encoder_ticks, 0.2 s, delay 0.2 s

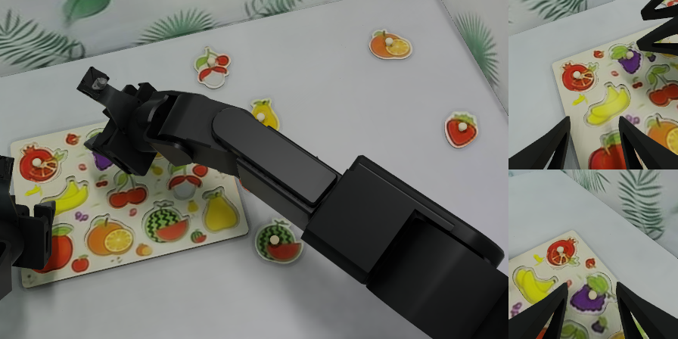R joints -44 -5 40 -48 -19 18 30, 599 123 64, 55 62 -56, 78 -63 6, 50. L joints 23 -36 -35 87 39 1 -38, 524 232 47, 72 -28 -64, -41 -91 -6, 49. Camera 118 59 759, 46 -14 -88, -29 -96 0
1547,1989,2500,1500,1836,2257,2391,50,2308,1635,1651,3036,2491,2063,1619,49

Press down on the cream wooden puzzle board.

1544,1988,2500,1503,1837,2259,2387,50,2312,1634,1651,3039,2491,2063,1619,50
